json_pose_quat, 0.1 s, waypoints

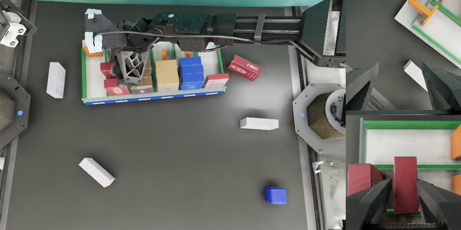R 107 133 107, -7 61 -79, 99 12 0, 20. L 162 299 216, 31 -32 -90, -72 -69 -1, 42. Camera -137 -3 677, 21 -3 -98, 1 -100 4
{"right": {"position": [0.107, 0.133, 0.107], "rotation": [0.244, -0.628, -0.706, -0.216], "gripper": 0.020}, "left": {"position": [0.162, 0.299, 0.216], "rotation": [0.085, 0.895, -0.384, 0.212], "gripper": 0.042}}

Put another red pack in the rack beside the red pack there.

{"right": {"position": [0.109, 0.133, 0.106], "rotation": [0.240, -0.628, -0.708, -0.215], "gripper": 0.007}, "left": {"position": [0.161, 0.299, 0.216], "rotation": [0.085, 0.894, -0.385, 0.213], "gripper": 0.043}}
